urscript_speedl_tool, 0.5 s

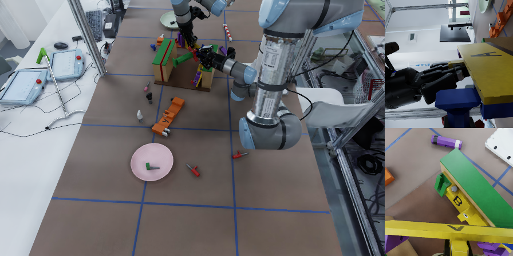R -11 800 1128, 20 97 16, 61 0 -79, 21. L 20 769 1021, -82 0 57, -3 100 -4, 26. Camera 1026, 0 82 58, 100 0 0

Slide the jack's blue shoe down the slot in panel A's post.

speedl(in_tool([0.000, 0.000, 0.000, 0.00, 0.00, 0.00]), a=5) # right
rq_move(254) # right
speedl(in_tool([0.000, 0.000, 0.003, -0.01, 0.01, -0.03]), a=5) # left
rq_move(254) # left
